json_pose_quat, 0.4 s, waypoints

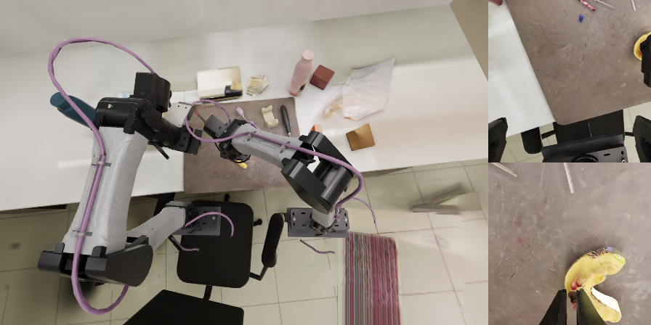R 241 66 52, 11 5 -99, -8 -100 -6, 6. L 226 211 226, 17 -3 -98, -22 -97 0, 89. Camera 27 5 748, 25 4 -97, 1 -100 -4
{"right": {"position": [0.241, 0.066, 0.052], "rotation": [0.026, -0.997, 0.041, -0.056], "gripper": 0.006}, "left": {"position": [0.226, 0.211, 0.226], "rotation": [0.008, 0.990, -0.112, 0.088], "gripper": 0.089}}

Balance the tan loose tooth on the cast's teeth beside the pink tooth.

{"right": {"position": [0.238, 0.063, 0.044], "rotation": [0.016, -0.998, 0.041, -0.055], "gripper": 0.004}, "left": {"position": [0.226, 0.211, 0.227], "rotation": [0.008, 0.990, -0.112, 0.089], "gripper": 0.090}}
